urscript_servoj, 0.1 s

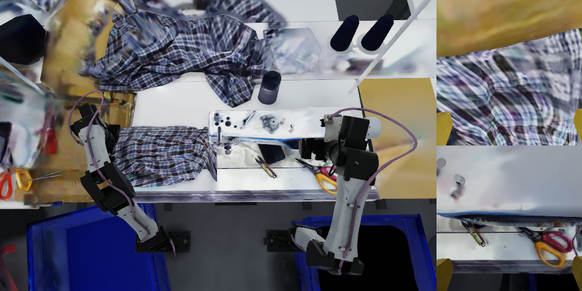R joints -12 76 97 -82 -7 -11, 276 -288 315, 48 2 -88, 1 -100 -1, 94. L joints 28 117 97 -67 -3 -58, 352 447 97, 3 7 -100, 100 -7 2, 94. Camera -3 15 1140, 32 2 -95, -1 -100 -2
servoj([-0.2064, 1.3347, 1.6880, -1.4362, -0.1171, -0.1895]) # right
rq_move(0) # right
servoj([0.4964, 2.0399, 1.6923, -1.1646, -0.0506, -1.0065]) # left
rq_move(0) # left

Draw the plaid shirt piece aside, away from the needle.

servoj([0.5133, 2.0840, 1.7379, -1.1989, -0.0710, -1.0561]) # left
